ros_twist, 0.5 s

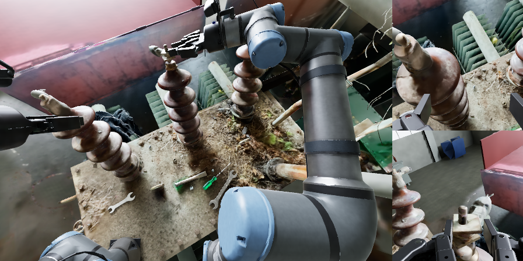R 699 10 499, 8 94 -34, 96 -16 -24, 38. L 429 275 513, 52 -1 -85, 0 -100 2, 87. Camera 250 -44 857, 39 -3 -92, -3 -100 2

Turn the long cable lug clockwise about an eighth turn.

right_twist: {linear: {x: 0.000, y: 0.000, z: 0.000}, angular: {x: 0.00, y: 0.00, z: 0.00}}
right_gripper: {position: 0.038}
left_twist: {linear: {x: 0.376, y: -0.154, z: -0.028}, angular: {x: 0.01, y: -0.10, z: -0.21}}
left_gripper: {position: 0.087}
